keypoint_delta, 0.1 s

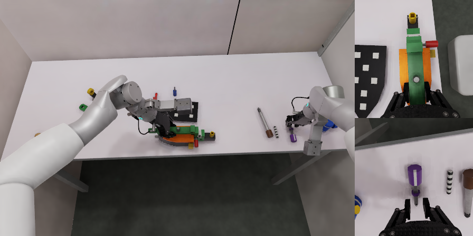R 436 840 414, 1 99 17, -100 0 6, 23. L -24 783 365, 49 87 0, 0 0 -100, 26. Camera 867, -1 88 47, 100 1 0

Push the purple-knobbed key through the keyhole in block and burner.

R500513502497501500506501500 L500500500500500526500500474
